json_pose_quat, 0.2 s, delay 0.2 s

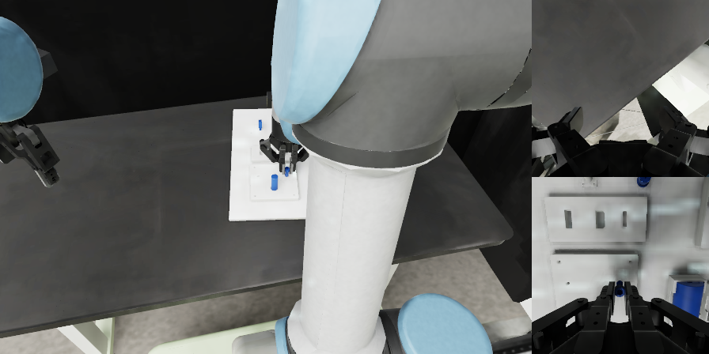R 474 -179 49, 0 0 -100, -19 -98 0, 11. L 324 251 303, 0 1 -100, -67 -74 -1, 85. Camera -111 2 703, 65 -14 -75, -22 -98 0
{"right": {"position": [0.474, -0.179, 0.049], "rotation": [0.001, 0.996, -0.094, -0.002], "gripper": 0.011}, "left": {"position": [0.324, 0.251, 0.303], "rotation": [0.003, -0.934, 0.358, 0.001], "gripper": 0.085}}

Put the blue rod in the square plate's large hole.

{"right": {"position": [0.474, -0.179, 0.044], "gripper": 0.000}}
